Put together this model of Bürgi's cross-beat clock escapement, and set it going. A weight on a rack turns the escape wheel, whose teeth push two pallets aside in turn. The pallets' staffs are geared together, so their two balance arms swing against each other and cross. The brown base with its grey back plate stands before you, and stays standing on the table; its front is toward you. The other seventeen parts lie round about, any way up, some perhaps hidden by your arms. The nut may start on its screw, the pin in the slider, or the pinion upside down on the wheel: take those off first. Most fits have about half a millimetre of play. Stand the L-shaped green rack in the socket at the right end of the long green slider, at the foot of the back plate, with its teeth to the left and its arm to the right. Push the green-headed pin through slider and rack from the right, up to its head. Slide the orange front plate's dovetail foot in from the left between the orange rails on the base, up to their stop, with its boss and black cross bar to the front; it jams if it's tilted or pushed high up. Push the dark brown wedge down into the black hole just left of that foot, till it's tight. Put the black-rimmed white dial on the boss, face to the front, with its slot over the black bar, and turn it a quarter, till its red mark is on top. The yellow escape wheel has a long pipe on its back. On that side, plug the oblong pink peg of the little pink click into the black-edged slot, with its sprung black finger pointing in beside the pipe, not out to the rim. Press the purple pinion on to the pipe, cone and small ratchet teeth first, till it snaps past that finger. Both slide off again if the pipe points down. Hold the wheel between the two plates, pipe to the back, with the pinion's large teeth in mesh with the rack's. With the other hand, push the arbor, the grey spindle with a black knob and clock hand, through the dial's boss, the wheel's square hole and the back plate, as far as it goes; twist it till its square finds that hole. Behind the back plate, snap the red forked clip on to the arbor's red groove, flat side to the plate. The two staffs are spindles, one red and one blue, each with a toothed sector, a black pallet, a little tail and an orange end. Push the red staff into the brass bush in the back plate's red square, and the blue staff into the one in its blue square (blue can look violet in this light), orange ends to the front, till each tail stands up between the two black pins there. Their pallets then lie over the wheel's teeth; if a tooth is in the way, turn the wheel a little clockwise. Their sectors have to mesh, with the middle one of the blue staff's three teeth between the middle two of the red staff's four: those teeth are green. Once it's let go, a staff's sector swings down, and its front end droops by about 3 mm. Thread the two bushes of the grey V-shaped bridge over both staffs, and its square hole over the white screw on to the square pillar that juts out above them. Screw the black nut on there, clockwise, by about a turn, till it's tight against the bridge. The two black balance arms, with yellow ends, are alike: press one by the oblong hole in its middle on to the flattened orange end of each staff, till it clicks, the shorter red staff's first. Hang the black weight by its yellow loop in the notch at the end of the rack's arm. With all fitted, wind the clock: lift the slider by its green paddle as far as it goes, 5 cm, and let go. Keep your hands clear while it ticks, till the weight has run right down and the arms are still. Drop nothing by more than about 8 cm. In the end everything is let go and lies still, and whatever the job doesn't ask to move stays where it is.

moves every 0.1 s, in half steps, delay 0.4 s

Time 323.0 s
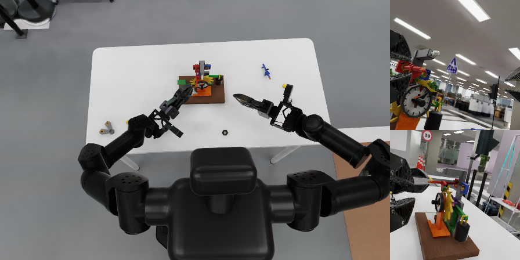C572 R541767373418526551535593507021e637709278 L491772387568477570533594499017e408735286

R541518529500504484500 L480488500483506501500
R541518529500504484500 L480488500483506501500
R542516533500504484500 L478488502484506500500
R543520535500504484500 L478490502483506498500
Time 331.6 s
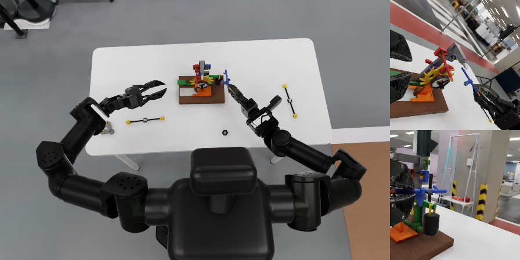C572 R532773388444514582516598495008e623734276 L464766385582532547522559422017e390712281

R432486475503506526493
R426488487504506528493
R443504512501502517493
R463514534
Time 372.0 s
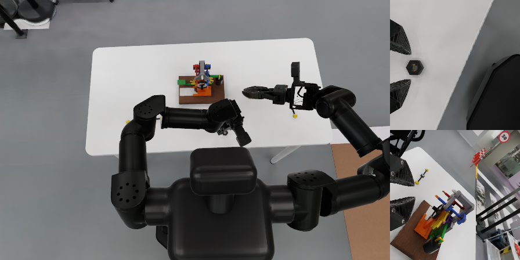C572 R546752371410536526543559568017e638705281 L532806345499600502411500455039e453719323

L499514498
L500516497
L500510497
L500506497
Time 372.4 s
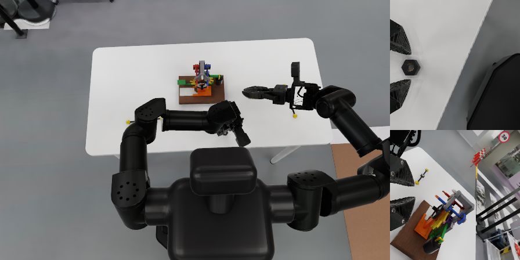C572 R546752371410536526543559568017e638705281 L532809345498600502411499455039e454721322

hold
hold
L500502497
L500502497
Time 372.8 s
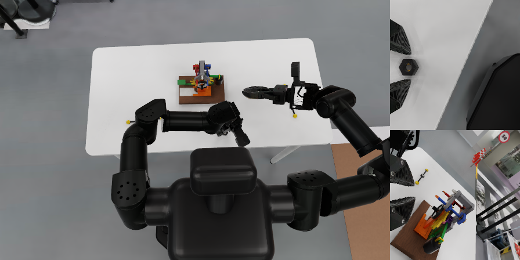C572 R546752371410536526543559568017e638705281 L532811345498600502411499455039e454722321

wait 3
L499500498501502502461
L500500500501502502461
L500500500500500500472
L500498500500500500476
L498498501500500500476
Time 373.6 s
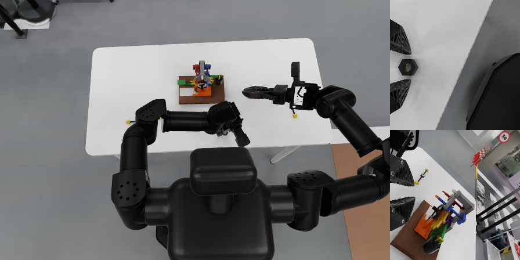C572 R546752371410536526543559568017e638705281 L532811345498600502411499455028e454722321

L498498501500500500476
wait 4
L500480500
L500460500
L499438508498502491490
L494426515495504484490
L487430526495506474490
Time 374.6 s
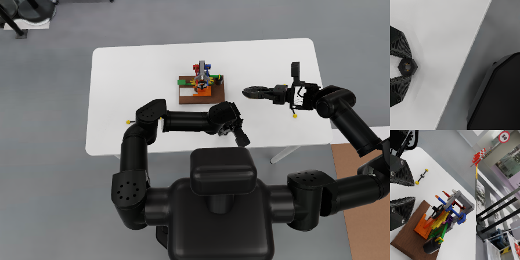C572 R546752371410536526543559568017e638705281 L532810344498600502410498456025e453721322

L487438528491510466490
L479444532493510465490
L478442537497510464490
L477442536500510464490
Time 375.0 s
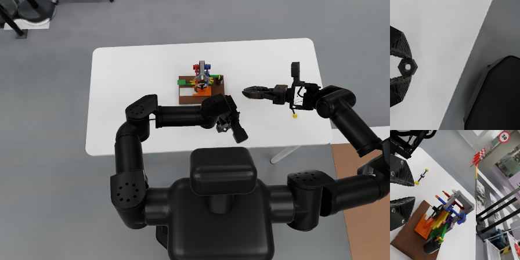C572 R546752371410536526543559568017e638705281 L531797347509600498409508459025e444717322

L477442539504508466490e442496475
L474442538508506468490e445498472
L474446535511506466490
L476456531513502472490
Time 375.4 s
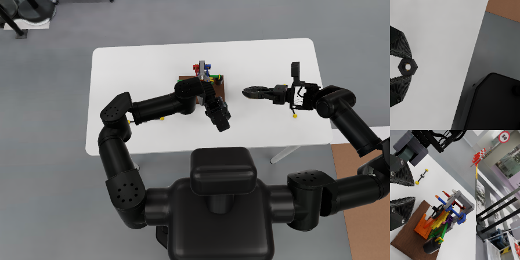C572 R546752371410536526543559568017e638705281 L527785352535593492411530467025e428714319

L478466527514500479490
L485472517515500483490
L485476517514496486490
L485472517519492482490
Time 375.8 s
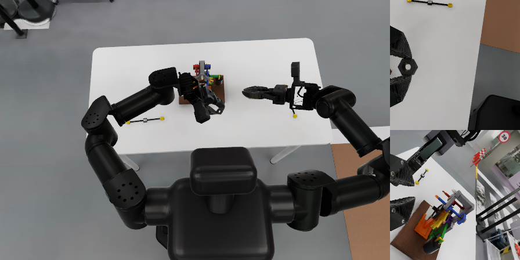C572 R546752371410536526543559568017e638705281 L522773360555583498419553474025e417713314

L480468520524490479490
L479474519526486482490
L482478516525482483490
L488482507523480484490
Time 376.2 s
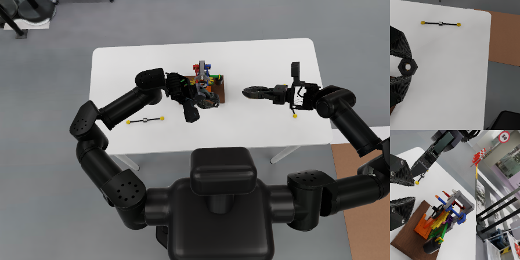C572 R546752371410536526543559568017e638705281 L519766365566575510428566479025e409712308

L486488508522476485490
L492490503520476487490
L491494502520476487490
L493494501519474485490
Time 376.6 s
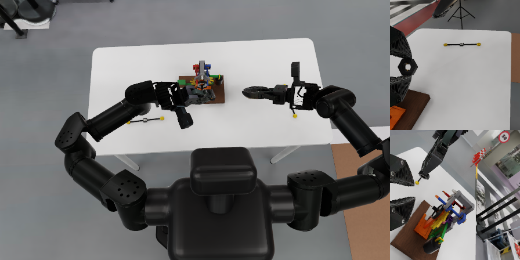C572 R546752371410536526543559568017e638705281 L514761370571562533439578485025e400713298

L492502499514472486490
L495504497514474486490
L496506498514474486490
L499508496513472484490e527562473
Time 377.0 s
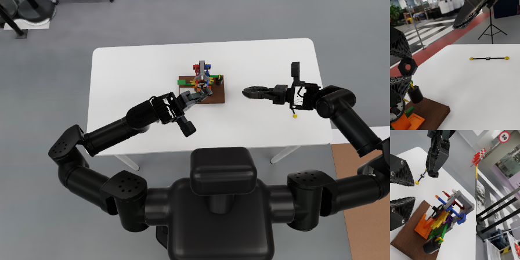C572 R546752371410536526543559568017e638705281 L511757374568547557451586488025e396717289

L498508494512470483490e536568474
L496512495509470483490
L498512497510472484490
L496516498509470485490
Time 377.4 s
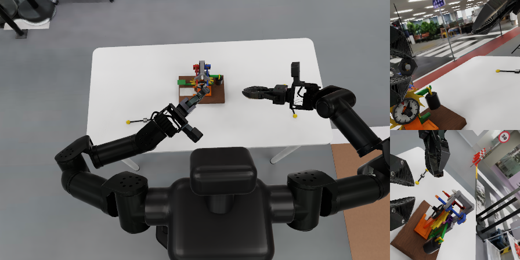C572 R546752371410536526543559568017e638705281 L509756375558532575462592490025e399726284

L496518498508470484490
L498518497506470482490
L496518498508470484490
L496516498509470483490
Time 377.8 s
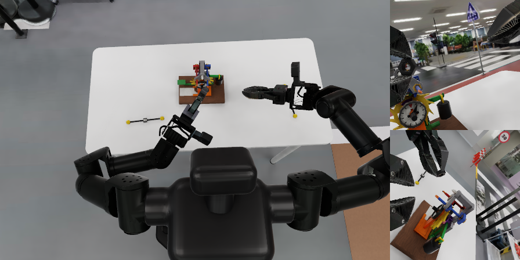C572 R546752371410536526543559568017e638705281 L507756376542517589476597492025e409739280

L494518499506470482490
L496518498506470482490
L493512501508470481490e595540453
L494514515503478488490e574528465
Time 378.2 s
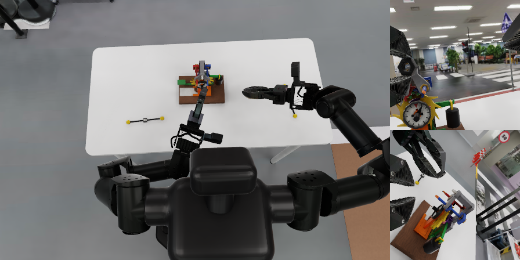C572 R546752371410536526543559568017e638705281 L506757377522506597490599496025e425751276

L492516532501486494490
L494504525502494499490
L498502507
hold
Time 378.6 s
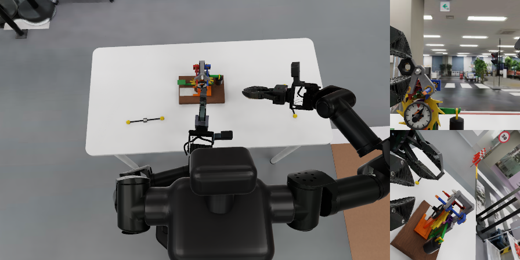C572 R546752371410536526543559568017e638705281 L506759378503500600503600500025e440758272

hold
L499500508
L499500518500496500490
L497500522
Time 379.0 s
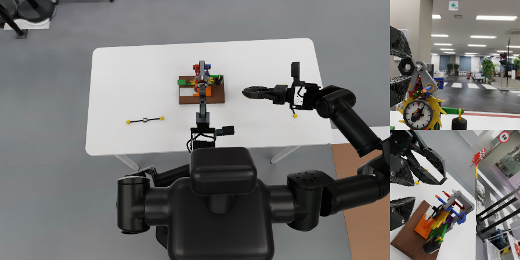C572 R546752371410536526543559568017e638705281 L505760381501500600504600500025e445759271

L499500521498496501490
L497500522
L499498521
L498500514
L500500510
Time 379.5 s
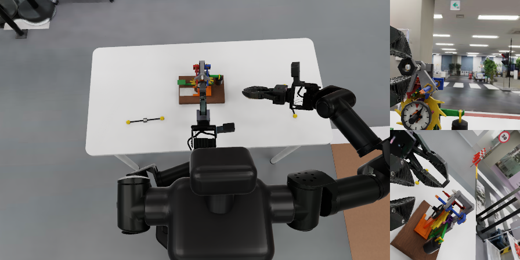C572 R546752371410536526543559568017e638705281 L504760385499501600504600499025e446759273

L500500510500498500490e512502499
L499498508e512502499
L501502504
L501504502
